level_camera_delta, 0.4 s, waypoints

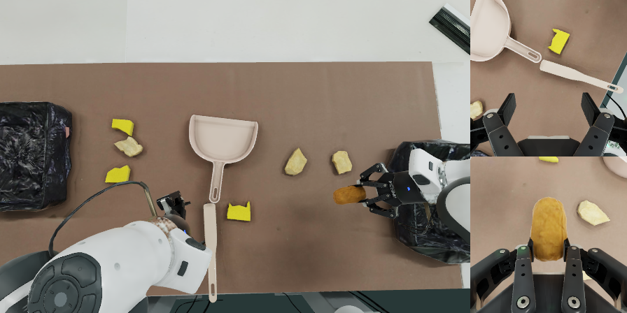R 344 692 3, -54 83 -11, -20 0 98, 37. L -76 581 -62, 19 98 8, 36 0 -93, 87. Camera 866, 3 99 15, 100 -3 0

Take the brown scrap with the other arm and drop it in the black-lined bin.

R649497482500506494463 L500500500500500500501
